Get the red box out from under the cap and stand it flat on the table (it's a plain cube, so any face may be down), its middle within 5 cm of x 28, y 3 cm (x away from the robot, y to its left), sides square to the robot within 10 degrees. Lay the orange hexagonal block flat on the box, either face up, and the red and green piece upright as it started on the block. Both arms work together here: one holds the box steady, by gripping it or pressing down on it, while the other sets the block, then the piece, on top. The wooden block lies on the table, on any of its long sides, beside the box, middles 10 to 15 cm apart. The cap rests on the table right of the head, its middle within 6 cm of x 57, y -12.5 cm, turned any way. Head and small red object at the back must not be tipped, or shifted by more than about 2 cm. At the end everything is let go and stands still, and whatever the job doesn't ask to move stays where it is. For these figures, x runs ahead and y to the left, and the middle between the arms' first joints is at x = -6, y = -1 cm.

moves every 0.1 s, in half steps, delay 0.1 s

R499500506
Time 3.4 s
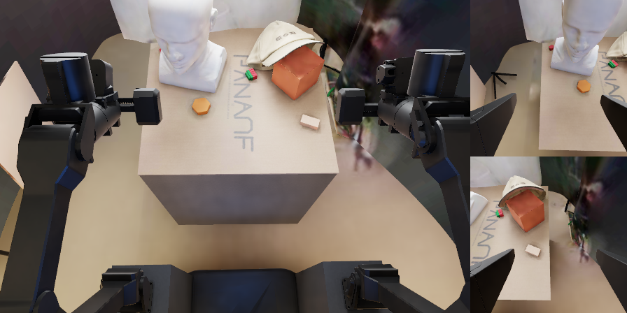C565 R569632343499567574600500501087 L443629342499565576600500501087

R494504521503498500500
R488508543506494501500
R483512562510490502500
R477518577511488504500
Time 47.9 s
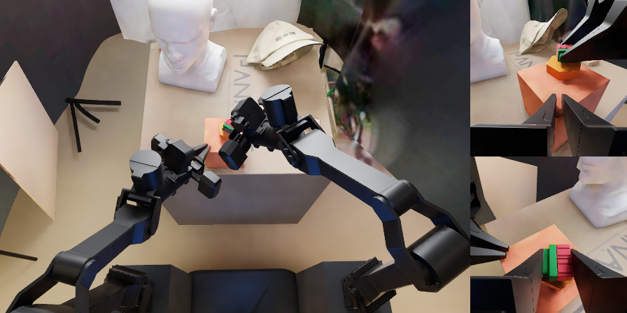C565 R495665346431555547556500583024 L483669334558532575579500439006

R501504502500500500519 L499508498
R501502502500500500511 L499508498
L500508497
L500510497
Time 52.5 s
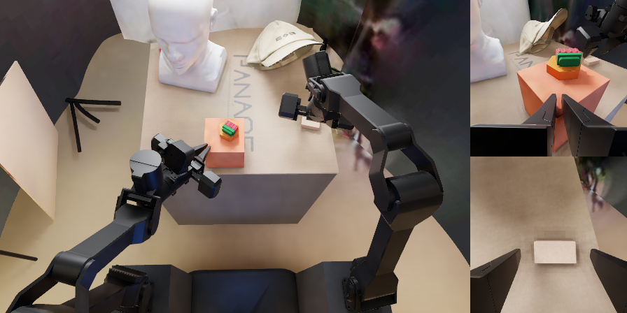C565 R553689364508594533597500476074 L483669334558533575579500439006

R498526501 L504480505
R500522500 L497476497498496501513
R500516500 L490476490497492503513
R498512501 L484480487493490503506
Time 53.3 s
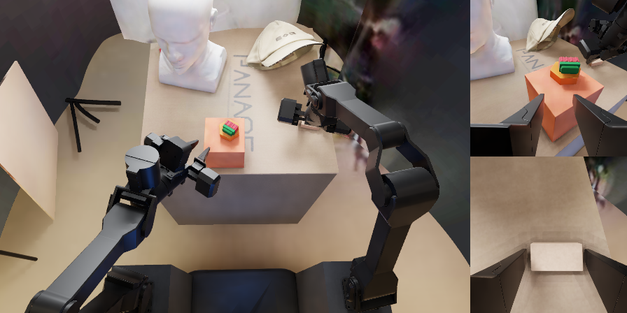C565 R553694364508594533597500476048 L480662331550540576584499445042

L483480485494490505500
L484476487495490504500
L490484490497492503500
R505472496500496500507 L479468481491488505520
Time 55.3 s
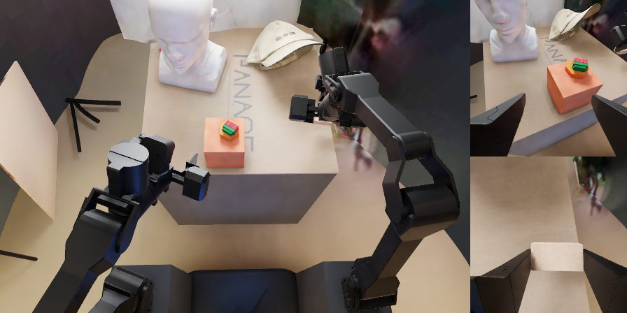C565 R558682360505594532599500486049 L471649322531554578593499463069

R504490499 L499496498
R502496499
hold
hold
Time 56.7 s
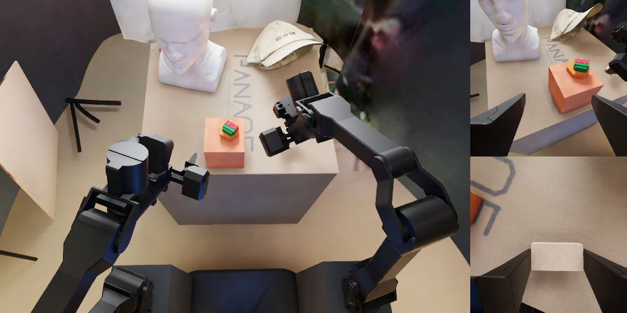C565 R531688346483595528585500552049 L470648321530554578593500464069

R456512464503464500500
R483504485501486502500
R497500497
hold
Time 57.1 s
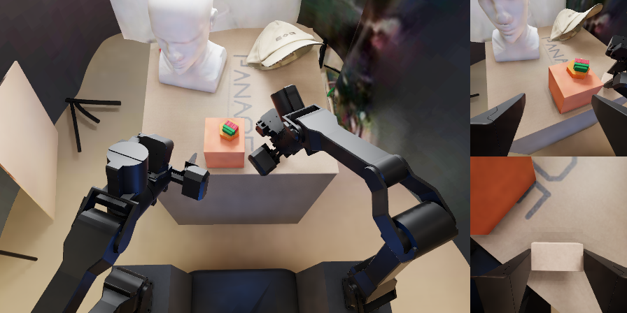C565 R526690341478594525576500565049 L470648321530554578593500464069

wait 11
R498506501
R500510500
R500516500
R500520500
R500520500
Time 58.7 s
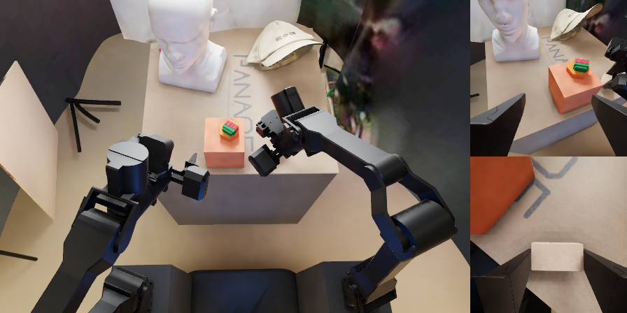C565 R526692341478594526576500565049 L470648321530554578593500464069

R500516500
R500508500500500500520
R500504500500500500520
R500500500500500500512
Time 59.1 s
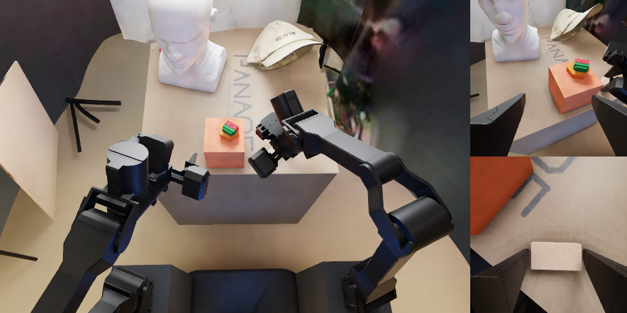C565 R526694341478594526576500565072 L470648321530554578593500464069

hold
hold
hold
hold
R501476502500500500477
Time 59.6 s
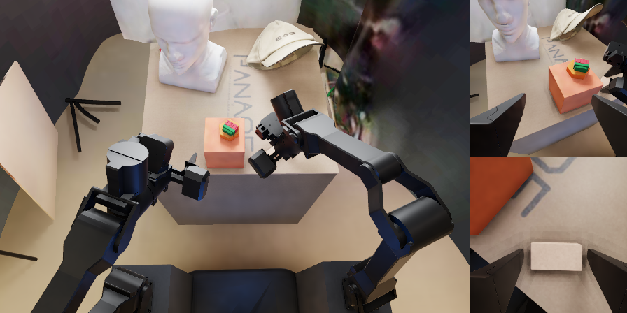C565 R526694341478594526576500565067 L470648321530554578593500464069

R503450503500502500477
R507444515500512510489
R512454524498522517500
R514464533498530520500
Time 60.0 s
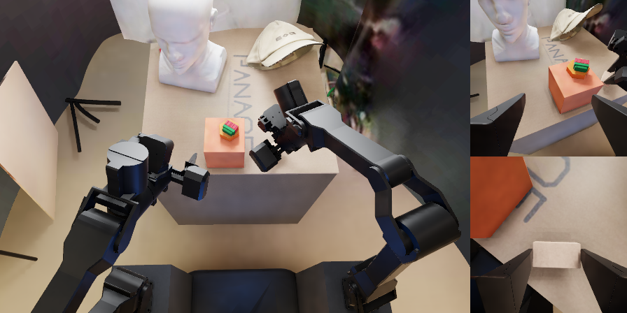C565 R527685344475593527581505559048 L470648321530554578593500464069

R516468536498532522500
R516472536498532522500
R514470537498532522500
R514470537498532522500
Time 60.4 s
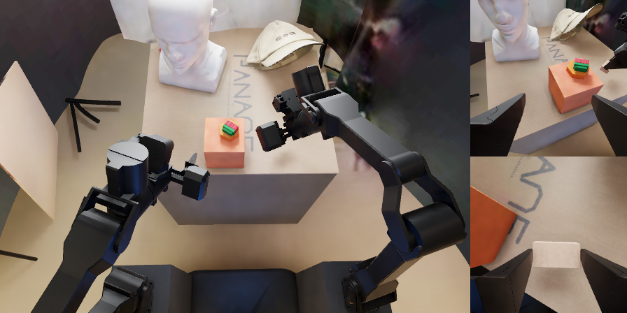C565 R530680351469589532590518539048 L470648321530554578593500464069

R517472537499532524500
R517472537499532524500
R514470537498532522500
R513470536498532522500
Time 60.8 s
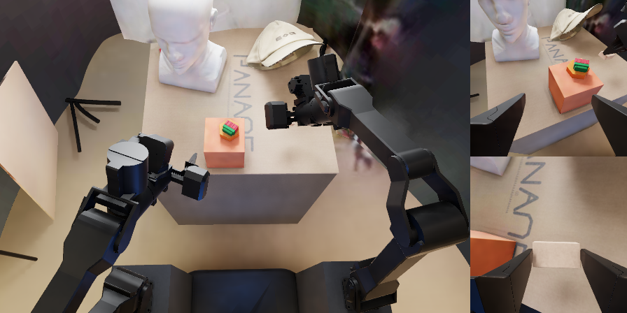C565 R533674358463584539593533517048 L470648321530554578593500464069

R516472536498532522500
R517472537498530522500
R517470537498530522500
R514470537498532522500
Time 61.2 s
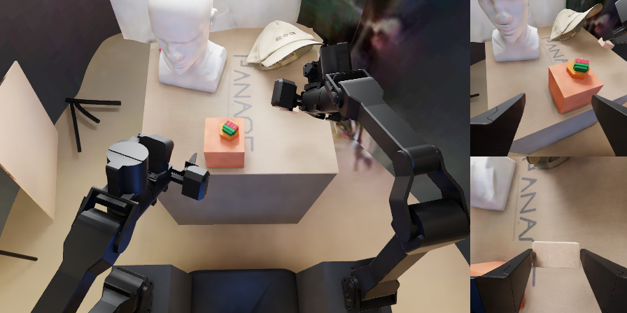C565 R536669365460579546589546496048 L470648321530554578593500464069

R514472537498532522500
R516472536498532522500
R516470536499532524500
R517470537499532524500
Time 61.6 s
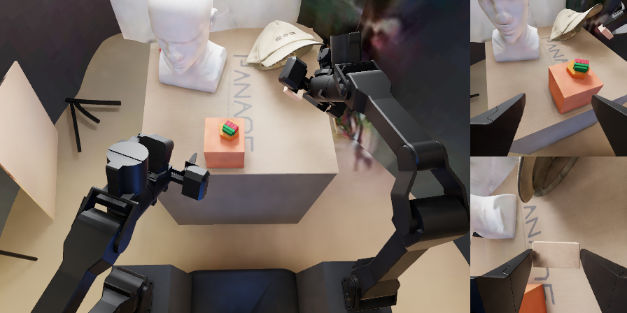C565 R539663373461574555577559476048 L470648321530554578593500464069

R517470537499532524500
R516472536496532524500
R516472536498532522500
R517472537498532522500
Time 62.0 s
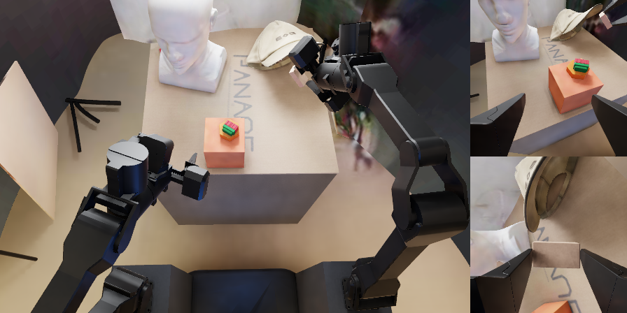C565 R541658380463569562560569459048 L470648321530554578593500464069

R517472537498532522500
R516470536498532522500
R519472536498532522500
R518472532499528521500
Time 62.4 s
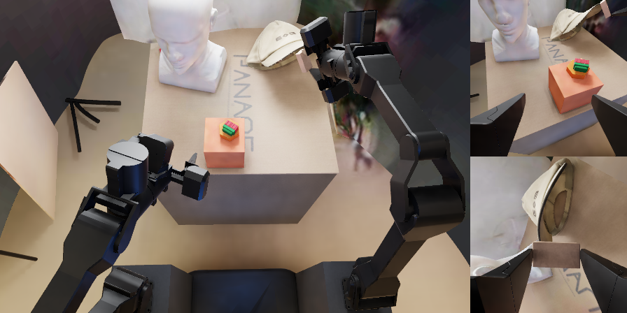C565 R544653388468565569538576447048 L470648321530554578593500464069

R515476529499524518500
R508486517499514511500
R503494507500506503500
hold
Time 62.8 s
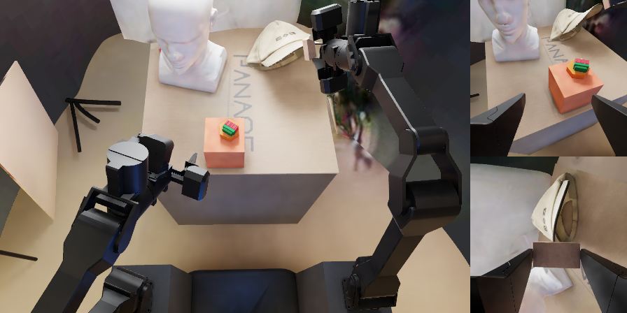C565 R547650391471563573525578443048 L470648321530554578593500464069

hold
hold
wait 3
R498504504
R495506509500498500500
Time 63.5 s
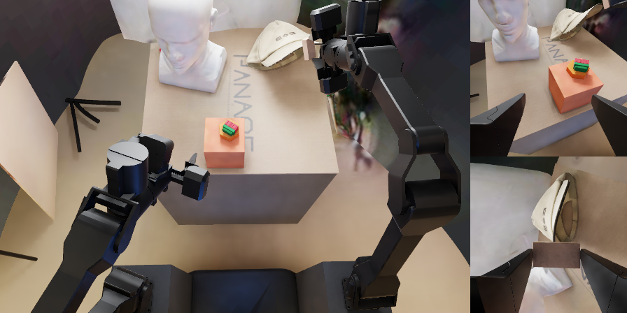C565 R546650392471563573525578443048 L470648321530554578593500464069

R496512514
R493514516501498502500
R493516516500496500500
R492516519
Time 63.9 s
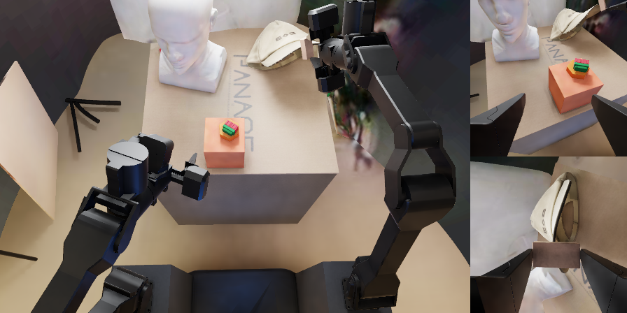C565 R545653395471562572526578443048 L470648321530554578593500464069

R492516519
R492516519500498500500
R492516519
R494520518498498501500
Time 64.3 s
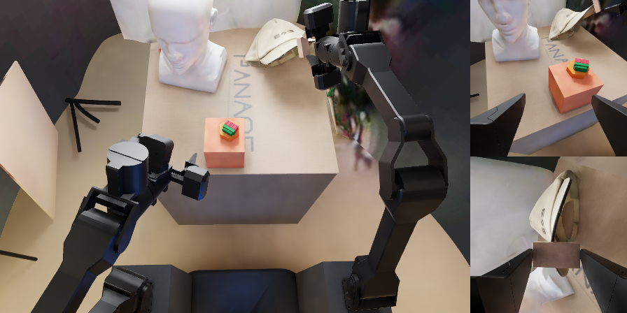C565 R544655399470562572527578444048 L470648321530554578593500464069

R493514511
R496512511
R494514512500498500500
R493510511500496500507
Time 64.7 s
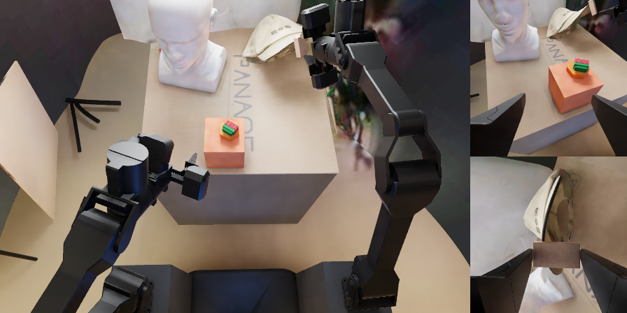C565 R543658401469562572527578444048 L470648321530554578593500464069

R496510511
R496510511
R498508507
R498504501500500500490
